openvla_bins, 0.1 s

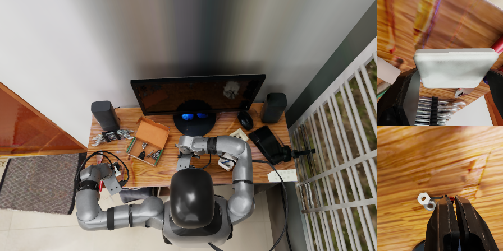R -3 133 1075, 3 37 93, -97 -21 11, 5. L -323 195 1043, -8 18 98, -89 43 -16, 64. Camera 1092, -2 -39 -92

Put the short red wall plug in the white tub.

143 126 119 128 140 158 0 128 128 128 128 128 128 75
